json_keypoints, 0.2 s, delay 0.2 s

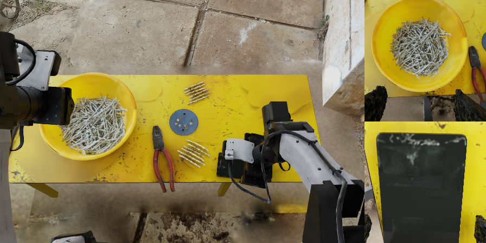R 266 -155 20, 1 27 -96, 100 -6 -1, 92. L 271 274 301, 47 -1 -88, 0 -100 1, 61. Camera 1 1 854, 42 3 -91, 8 -100 0
{"right": {"points": [265.3, -187.7, 135.3, 210.2, -152.0, 20.2, 322.4, -158.6, 19.3]}, "left": {"points": [215.3, 275.4, 407.3, 271.0, 233.1, 301.6, 271.3, 314.4, 300.6]}}

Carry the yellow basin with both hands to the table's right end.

{"right": {"points": [266.7, -187.0, 164.2, 210.7, -150.6, 49.4, 324.2, -158.7, 47.9]}, "left": {"points": [227.6, 307.4, 376.8, 283.1, 258.3, 274.2, 283.2, 337.9, 267.3]}}
